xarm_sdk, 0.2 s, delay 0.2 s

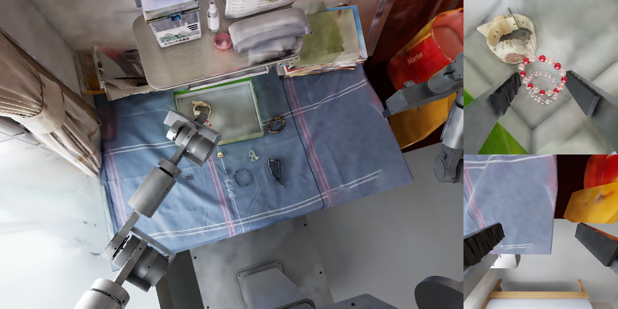R 415 -528 201, 0 -1 -100, 3 -100 1, 96. L 568 63 43, 24 -24 -94, -70 -71 0, 59. Camera 225 65 1198, 19 -6 -98, -27 -96 0
right.set_servo_cartesian([414.6, -527.7, 201.4, 179.3, -0.1, 1.8])
right.set_gripper_position(848)
left.set_servo_cartesian([568.0, 63.2, 42.8, 179.8, -19.8, -44.8])
left.set_gripper_position(522)

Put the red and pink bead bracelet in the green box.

left.set_servo_cartesian([568.3, 63.8, 40.4, 179.9, -19.7, -44.8])
left.set_gripper_position(639)
